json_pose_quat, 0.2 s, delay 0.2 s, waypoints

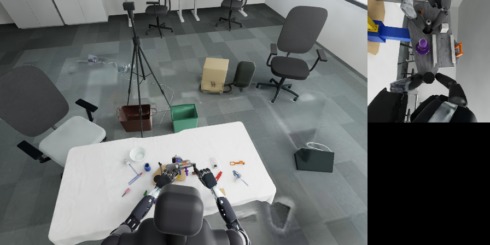R 393 -120 171, 82 58 2, -7 7 99, 21, tips 17 19 127, 21 71 146, 6 38 86, -11 34 83, -29 33 81. L 399 -15 161, 79 -62 3, -4 -1 100, 11, tips -34 17 128, -32 63 143, -11 34 84, 6 36 82, 22 39 80. Camera -67 -34 1186, 63 -3 -78, -5 -100 0
{"right": {"position": [0.393, -0.120, 0.171], "rotation": [0.360, 0.290, 0.637, 0.617], "gripper": 0.021, "thumb": [0.017, 0.019, 0.127], "index": [0.021, 0.071, 0.146], "middle": [0.006, 0.038, 0.086], "ring": [-0.011, 0.034, 0.083], "little": [-0.029, 0.033, 0.081]}, "left": {"position": [0.399, -0.015, 0.161], "rotation": [0.640, 0.631, 0.294, 0.324], "gripper": 0.011, "thumb": [-0.034, 0.017, 0.128], "index": [-0.032, 0.063, 0.143], "middle": [-0.011, 0.034, 0.084], "ring": [0.006, 0.036, 0.082], "little": [0.022, 0.039, 0.080]}}

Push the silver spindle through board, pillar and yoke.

{"right": {"position": [0.393, -0.121, 0.171], "rotation": [0.357, 0.290, 0.643, 0.613], "gripper": 0.028, "index": [0.021, 0.070, 0.146]}, "left": {"rotation": [0.640, 0.630, 0.300, 0.322], "gripper": 0.031, "index": [-0.032, 0.064, 0.144]}}
